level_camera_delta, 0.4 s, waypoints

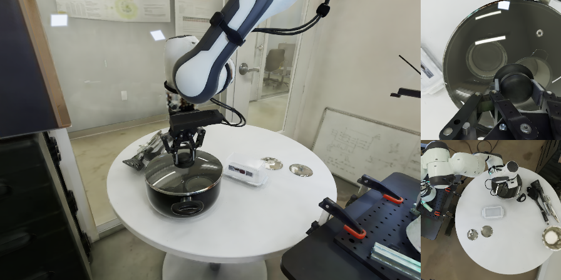R -72 355 574, 0 100 0, -90 0 -43, 48. Camera 502, 1 45 89, 100 -3 0

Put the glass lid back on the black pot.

R501502500500500500459
